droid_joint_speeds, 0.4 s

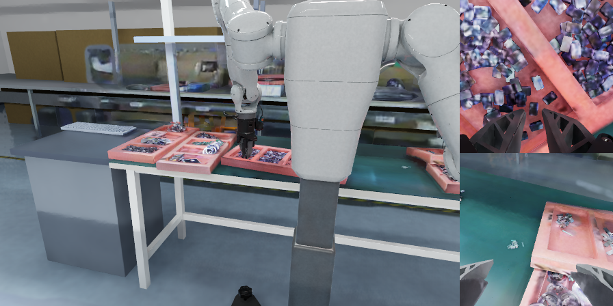R joints -111 -67 138 -113 -3 38 69, 356 -418 166, 74 28 -61, 36 -93 0, 79. L joints 149 65 -89 -106 -109 15 -6, 331 297 34, 0 0 -100, -72 -70 0, 15. Camera -859 0 464, 91 28 -32, 29 -96 0

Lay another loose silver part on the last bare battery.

[0.00, 0.00, 0.00, 0.00, 0.00, 0.00, 0.00, 0.00, 0.03, 0.00, 0.00, 0.02, -0.01, 0.00, 0.01, 1.00]
